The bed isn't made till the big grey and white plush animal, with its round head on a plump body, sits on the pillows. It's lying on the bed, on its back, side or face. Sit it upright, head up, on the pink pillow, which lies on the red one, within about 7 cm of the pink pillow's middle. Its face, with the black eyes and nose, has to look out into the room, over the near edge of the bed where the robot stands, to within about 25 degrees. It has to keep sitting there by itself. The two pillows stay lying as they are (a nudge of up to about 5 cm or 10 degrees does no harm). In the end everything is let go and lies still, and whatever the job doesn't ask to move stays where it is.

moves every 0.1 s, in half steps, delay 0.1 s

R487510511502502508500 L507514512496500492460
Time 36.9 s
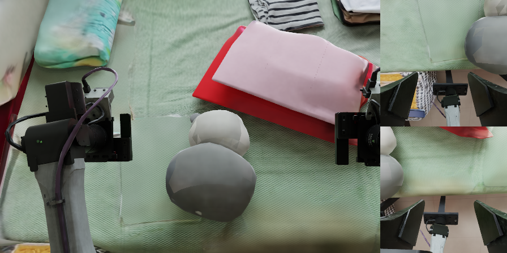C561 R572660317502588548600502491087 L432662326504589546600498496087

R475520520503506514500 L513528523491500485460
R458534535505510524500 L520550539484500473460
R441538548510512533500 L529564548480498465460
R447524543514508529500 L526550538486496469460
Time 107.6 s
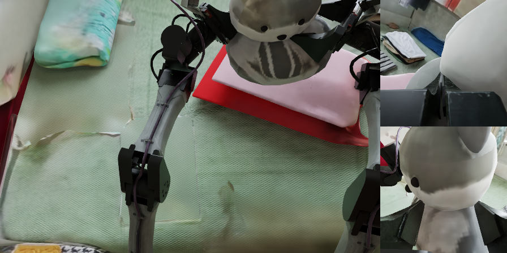C561 R547628385416482551553496585088 L517633403577468555534448422000

R508520526494498506500 L538474498524488493500
R504520526494498506500 L534472496524490493500
R502518526494500506500 L532468492522492493500
R502516526494500506500 L531464488522494493500
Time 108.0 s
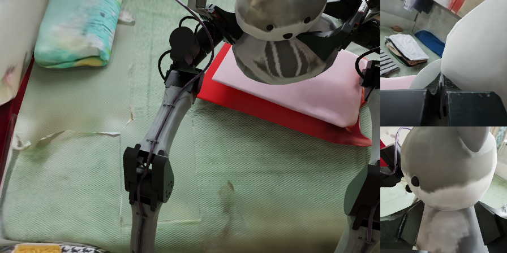C561 R550628386416482551552496585088 L520635404574467558537448423000

R504516526494502506500 L533462486522494493500
R504516528494502506500 L533464486522496495500
R500520528493502508500 L529468486520496495500
R496522528493502508500 L525468486518498495500
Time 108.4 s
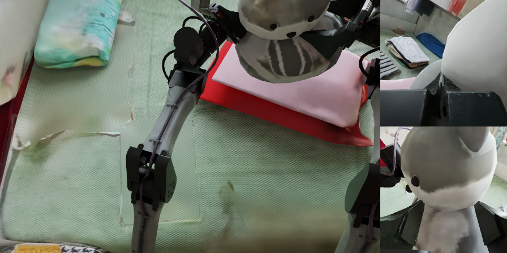C561 R552627387415482550552494585088 L522634405573465559539450423000

R492524527491502509500 L521470485518498495500
R492522527493502508500 L521468485518498495500
R492522527493502508500 L521468485518498495500
R492522527493502508500 L521468485518498495500
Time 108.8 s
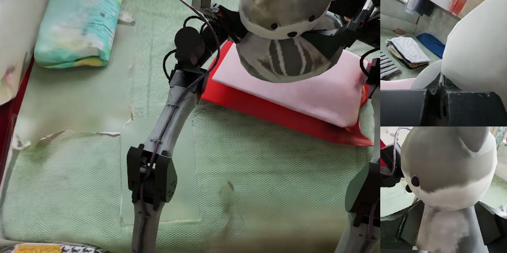C561 R552628387415482550552494585088 L522634405573466559539450423000

R492520525493502508500 L519468483518500495500
R491516521493502508500 L519468479516502495500
R489510517495502508500 L518462475516504493500
R489506515496502506500 L516460473516504493500
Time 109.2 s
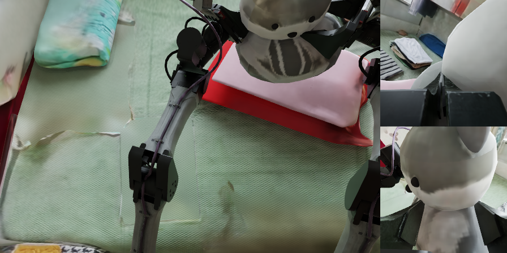C561 R553630388416483551552496585088 L522636407571466561541450424000

R489506515496502506500 L518460473516504495500
R489506515496502506500 L516460473516506495500
R501508516496502506500 L522456473517504491500
R511510517498504506500 L528452470519504489500
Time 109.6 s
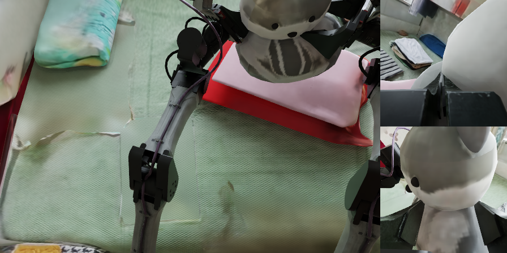C561 R553630388416482551552496585088 L522635407571465561542450424000

R525512522500506504500 L540454473521502487500
R538516526504506502500 L549456477523500485500
R542518529510508499500 L553466485521496483500
R540520534516508499500 L551474489519494483500
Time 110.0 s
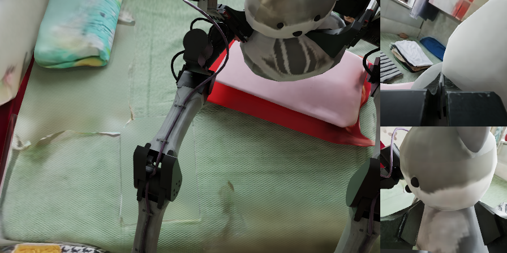C561 R557630389416482551552494585088 L526636408568463563542450424000

R530520534522508497500 L548486497517492485500
R522518533526508494500 L544494501515490485500
R516516529526508496500 L542504503511490487500
R512514527528508496500 L540512504507490490500
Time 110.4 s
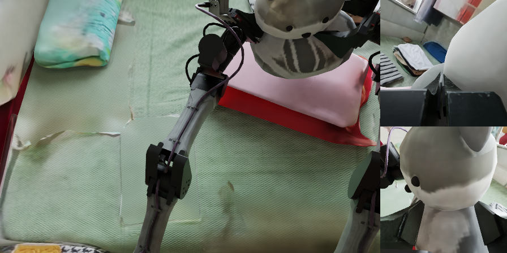C561 R562634392416482551553487584088 L531640411563460567545449427000

R508516530526508498500 L536520504505492492500
R504518532522508501500 L532524502504492494500
R502510528518508503500 L528514496506496498500
R502516532510510507500 L524522499504496500500
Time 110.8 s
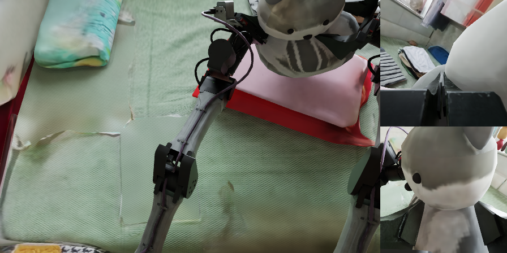C561 R564637395416480550554477581088 L533644415555458572549446432000

R502522534507510512500 L522534503502498502500
R502528538503510512500 L520540505500498502500
R502528536501510514500 L520542505
R502532538499510514500 L519546509498498504500
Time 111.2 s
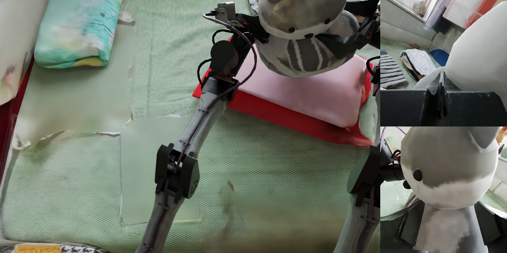C561 R565638396417478550555474579088 L533644415552457573551446432000

R504536540497510516500 L517550511496498506500
R505540544495510516500 L517556513494496506500
R505544546493510518500 L515560515494496506500
R505548548491512519500 L513564517492496506500
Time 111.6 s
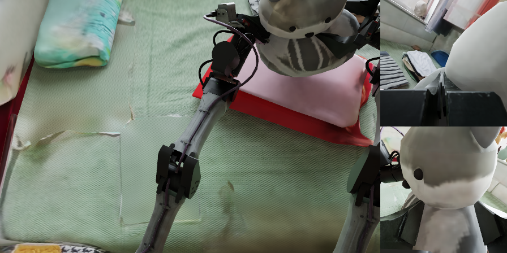C561 R565638396417476551556473578088 L533644416550456574552447433000

R505552548489510519500 L513564517493496508500
R505552546489510517500 L513564515493498508500
R505552544489508517500 L515564515493500508500
R505554542487508515500 L517564513493500508500
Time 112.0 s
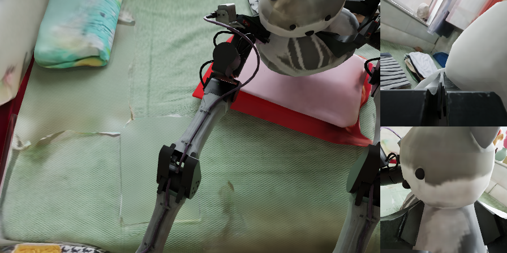C561 R565638397419474552558473577088 L533644416548455575554447434000

R502552540487508515500 L517562513493502508500
R502554540487506513500 L517562511491502509500
R502554538487506513500 L517560511491502509500
R502552534487504511500 L519560509491504509500
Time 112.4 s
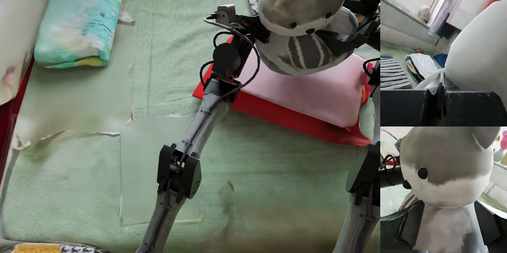C561 R566638398420471553560474576088 L532645417547454576554448434000

R502548526486502507500 L521558509489506509500
R501546520486500503500 L518556507489506509500
R501542516486498501500 L518556507489506509500
R499538512488498499500 L518556507489506509500
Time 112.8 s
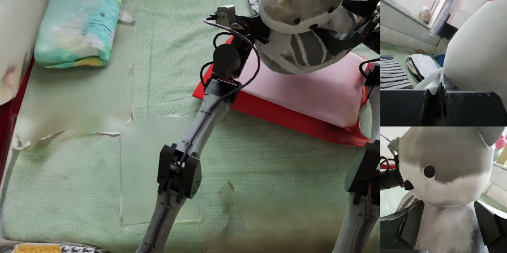C561 R566639401423468555563477574088 L532645417547454576555448434000

R498538508488496499500 L518556507489506509500
R498534504488496499500 L518554507489506509500
R498530504488494499500 L518552507488506507500
R498530502488494497500 L518550507488506507500
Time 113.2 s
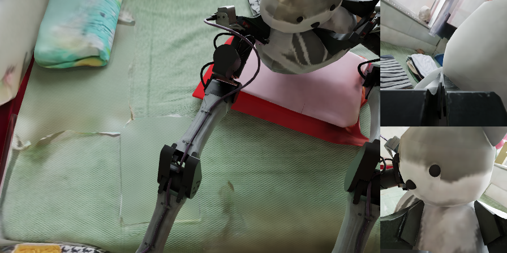C561 R566640402424467556564477573088 L532645417547454576555448435000

R496528500488494497500 L518548505488506507500
R496526500488494497500 L516548507488506507500
R496526500488494497500 L516548507489506509500
R496526500488494497500 L516548505488506507500
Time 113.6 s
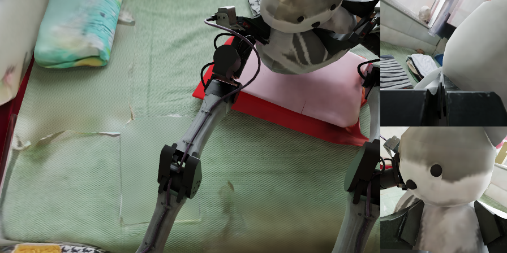C561 R566641402424467557565477573088 L532646417547454575555448434000

R496526500488494497500 L516546505488506507500
R494504492490494499500 L518518495492508506500
R489486485492494498500 L519490485498508504500
R482468475492498500500 L517466477500510502500
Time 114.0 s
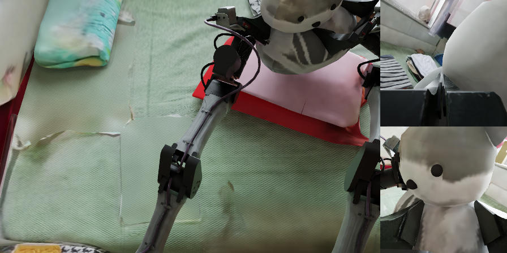C561 R566641402424468557565477573088 L532646417547454575555448434000

R476450465492504500500 L514444469502510500500
R465446458492508500500 L506444472500510498500
R453442451492510500500 L497444476498508496500
R445444453492510502500 L489456485492508497500
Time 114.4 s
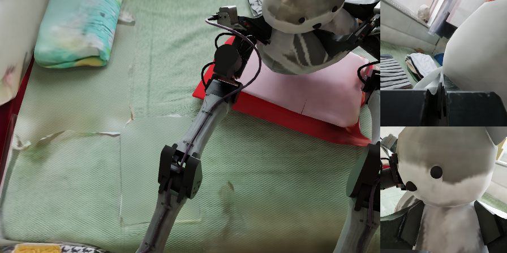C561 R567641400428469562569479569088 L533646417548454575555448434000

R441448460490508503500 L485462491488508497500
R444450467492502504500 L486466493488508497500
R448454473492500504500 L488470495486508497500
R454458475492498506500 L490470493488508497500
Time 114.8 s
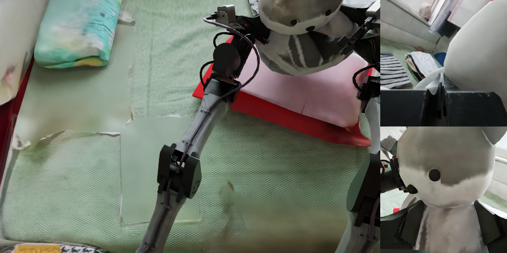C561 R564640398434472569575480564088 L532646418547457577554446436000

R458460475490496507500 L492470493488508497500
R460462474490494507500 L493472490488508499500
R462468476490494507500 L492476493488506499500
R465474478488494507500 L490480495488506499500
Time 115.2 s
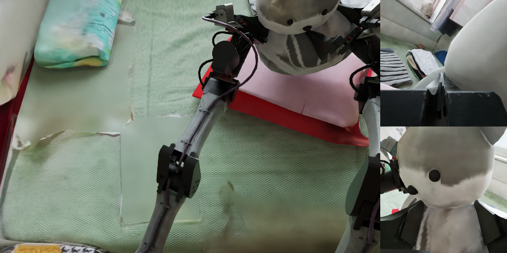C561 R563640398435472571576480562088 L532647418548459578554443437000

R465474478490494507500 L492480495488506499500
R467474478490492507500 L492480495490506499500
R467474478490492507500 L492478495490506499500
R467472478490492507500 L492478493492506498500
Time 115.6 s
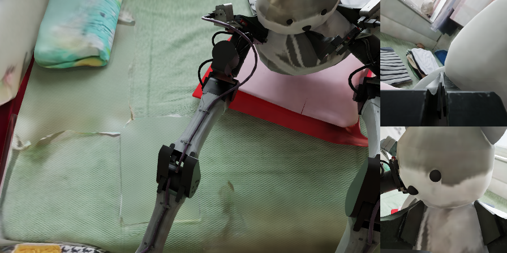C561 R562640398436473572577480561088 L531648419548460578553442438000

R469472478490492507500 L492478493492506498500
R468472476490490507500 L492478493492506498500
R466472476490490507500 L492478493492506498500
R468472476490490507500 L492478493492506498500
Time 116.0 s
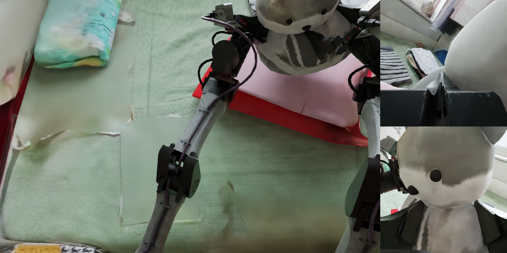C561 R562640398437473572577480560088 L531648419548460578553442438000

R468472476490490507500 L492478493492506500500
R469482484485494511500 L488492501488504503500
R469492490481498513500 L482506507484502505500
R476502495477502515500 L479514511484500507500
R484512499475508516500 L477522515483500509500
R500520502473514518500 L481526515487500509500
R512526505473522516500 L485528513489500509500
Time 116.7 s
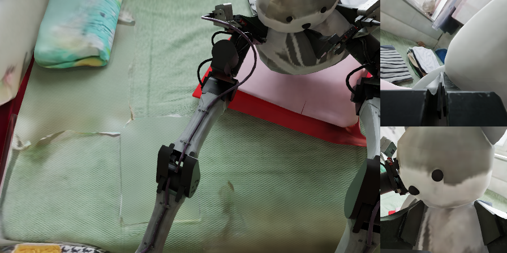C561 R562640399441473576581482556088 L531649419548462579553441439000

R524524507475526516500 L491522509495500508500
R530524506479528511500 L492514506498498506500
R524518505481524509500 L498502500502496504500
R516510505485522509500 L502492496506496502500
